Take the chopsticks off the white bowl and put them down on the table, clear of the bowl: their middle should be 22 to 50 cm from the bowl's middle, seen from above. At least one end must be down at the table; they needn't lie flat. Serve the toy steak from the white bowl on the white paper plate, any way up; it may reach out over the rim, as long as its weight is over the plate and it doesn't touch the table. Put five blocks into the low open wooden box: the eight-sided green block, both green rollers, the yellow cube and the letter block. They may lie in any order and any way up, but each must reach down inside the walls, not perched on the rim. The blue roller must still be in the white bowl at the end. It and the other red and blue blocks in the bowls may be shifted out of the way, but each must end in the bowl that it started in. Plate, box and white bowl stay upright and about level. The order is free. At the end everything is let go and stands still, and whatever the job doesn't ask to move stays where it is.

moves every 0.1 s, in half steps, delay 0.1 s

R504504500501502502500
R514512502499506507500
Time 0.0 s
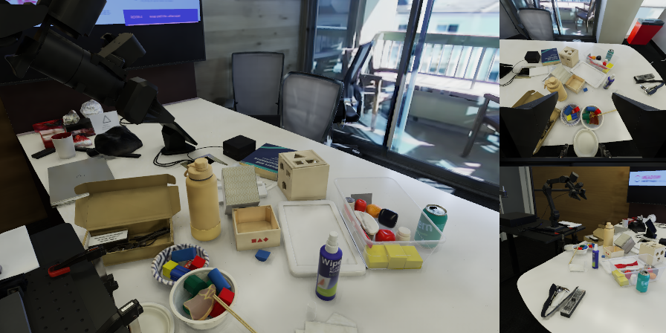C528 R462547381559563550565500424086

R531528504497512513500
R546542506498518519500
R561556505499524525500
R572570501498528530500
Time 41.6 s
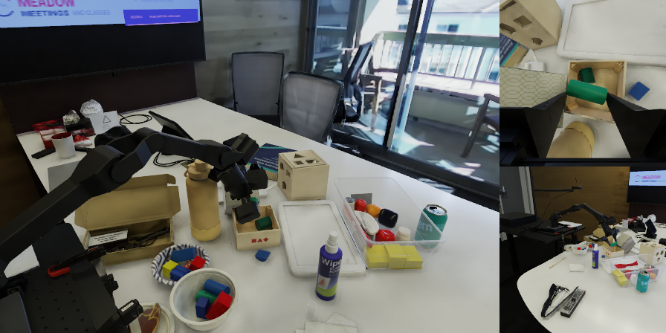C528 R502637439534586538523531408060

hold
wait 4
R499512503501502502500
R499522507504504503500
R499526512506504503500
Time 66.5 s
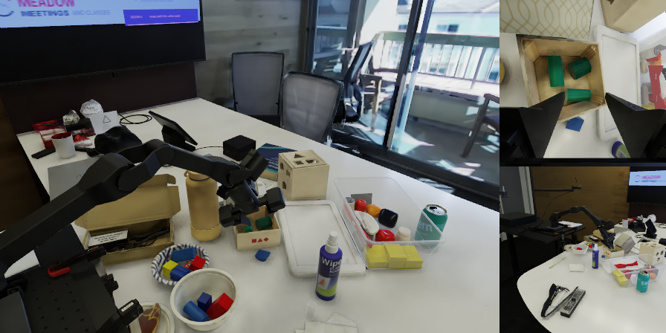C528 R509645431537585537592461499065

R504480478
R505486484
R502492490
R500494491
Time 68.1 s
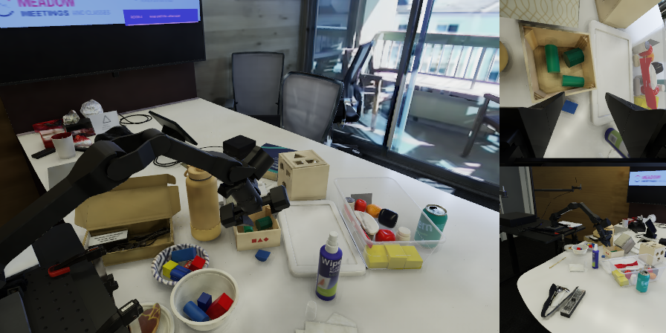C528 R511639423537585537592461499065

R503496496
hold
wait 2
R493500499499502503500
R476504492496502505500
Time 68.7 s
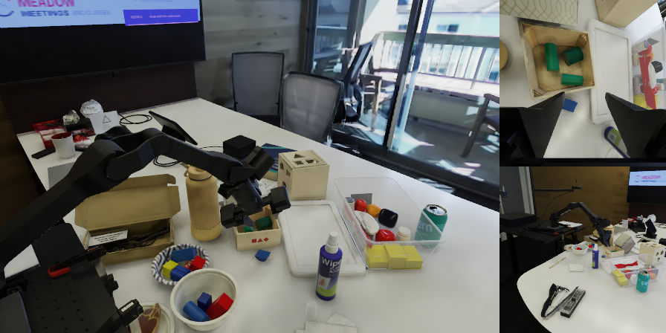C528 R510638422536586537592462499065

R453508484491502509500
R430516473486504512500
R413514462484504513500
R400514450482504514500
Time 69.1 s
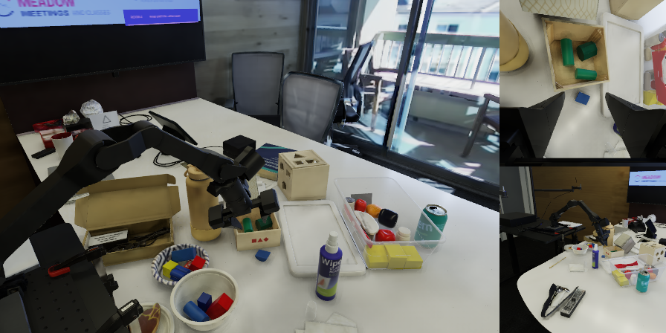C528 R498640417531591529595468500065

R392514439481504515500
R389514433479504515500
R391512428478504514500
R402512427479504511500
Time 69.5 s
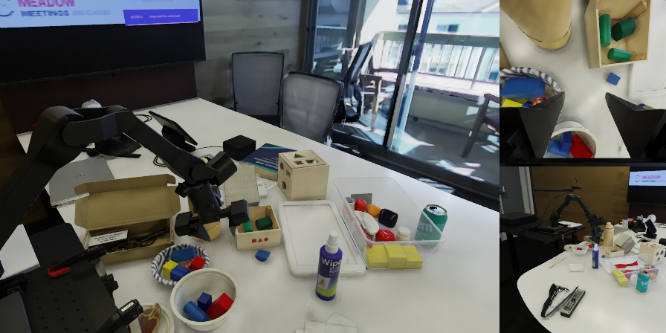C528 R474642403521597513598478502065

R417510435481504507500
R437506447487502505500
R460502467493502504500
R485500485
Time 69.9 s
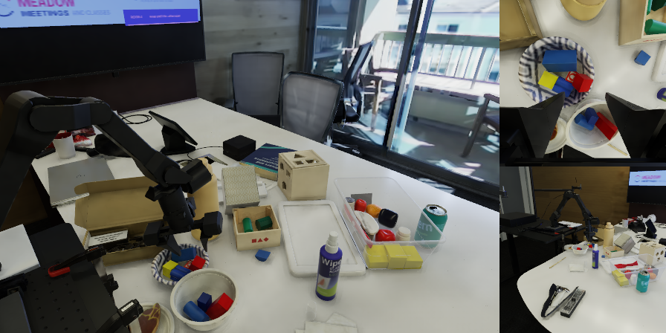C528 R463642394518598505598482502065

hold
hold
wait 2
R483512529499500503500
R450530582501496506500
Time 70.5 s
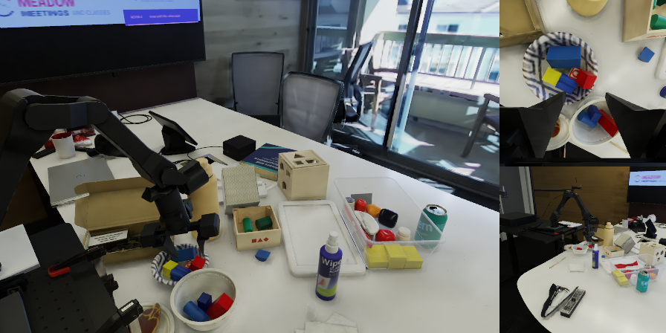C528 R462643395518598505598482502065

R437536596501494506500
R462522553
R493506513
R504500498
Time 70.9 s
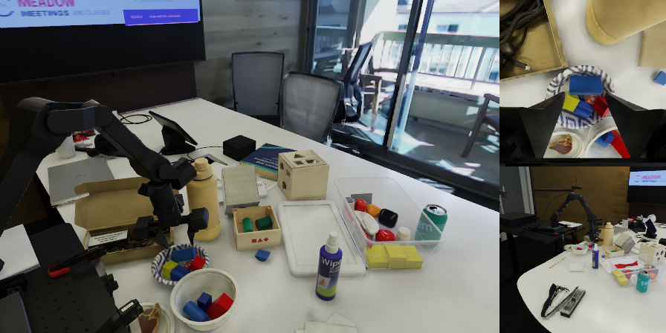C528 R454648407515599506599485504065

hold
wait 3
R501500502504498507500
R501500506508494512500
R503512505506494508500
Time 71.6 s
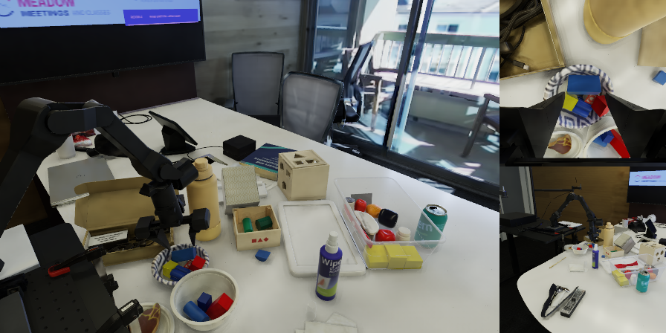C528 R454647407511599508599488505065

R503524505
R504530503
R505530504
R504522503
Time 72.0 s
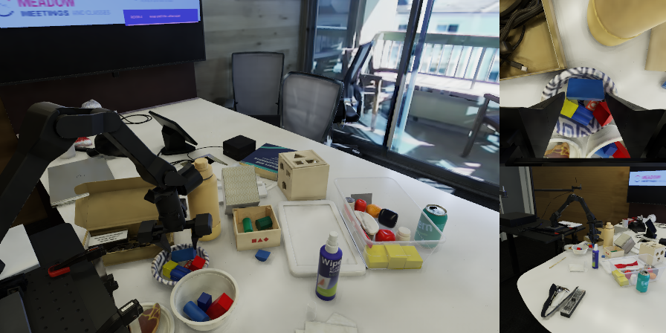C528 R455653408510599509599490506065

R502516504
R501512502
R501508502501502502495
R500502500500502500495
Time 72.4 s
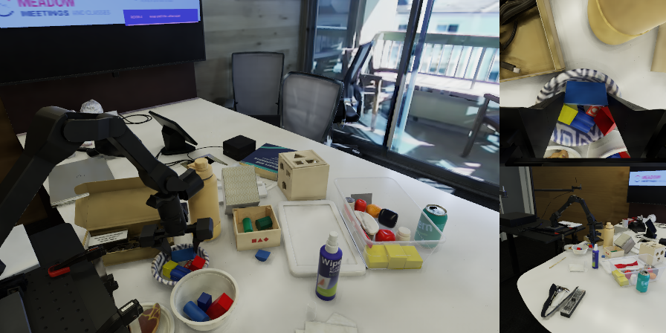C528 R455655408510599509599490506064

R501500502500500500490
R500500500500500500490
R500498500500500500495
R499500498500500500490
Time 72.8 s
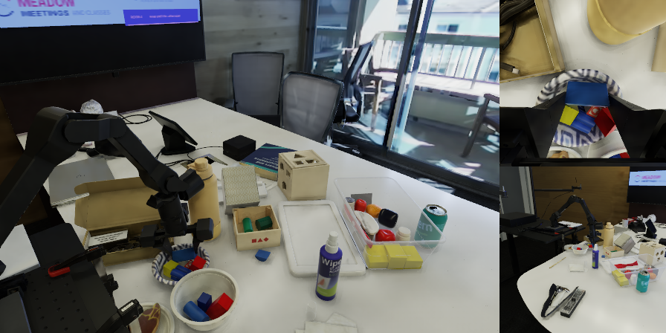C528 R455655408510599509599490506059

R500500500500500500495
R500500500500500500495
R500488500500500500495
R499476498500500500505
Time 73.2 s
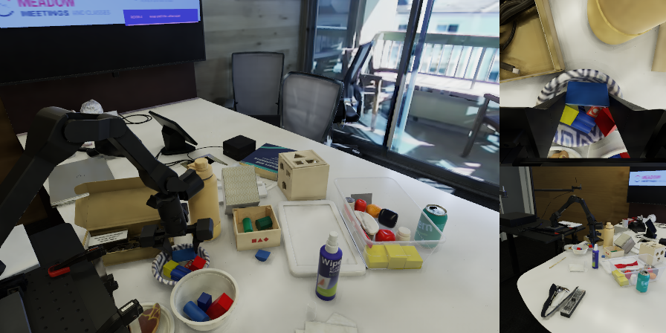C528 R455654408510599509599490506058

R499482498
R499482498
R499476498
R499470498
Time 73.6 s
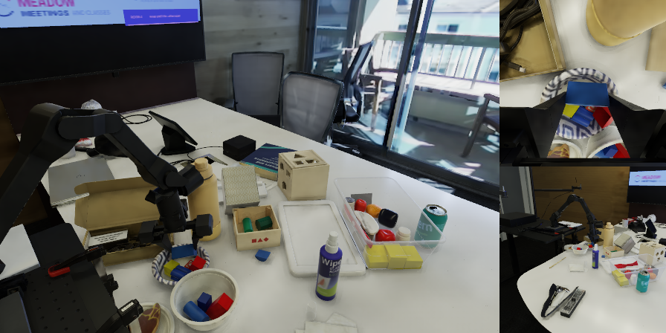C528 R455650408510599509599490506058

R497468499
R497470499
R497478499
R500490500
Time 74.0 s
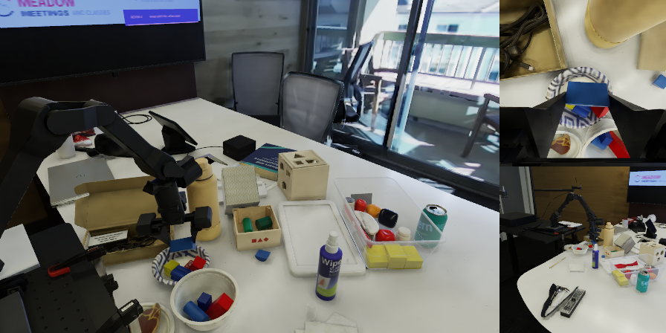C528 R454645408510599509599490506058

R500496500
hold
hold
R509500500502506499500
R531502500506520495500
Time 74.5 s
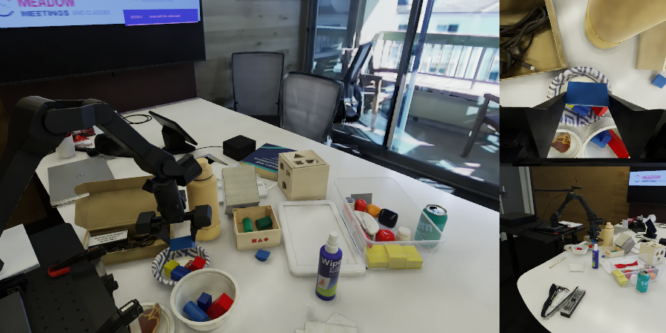C528 R455645408510599509599490505058

R560506498515540490500
R584508493519558485500
R598508485526568484500
R604502480529572483500
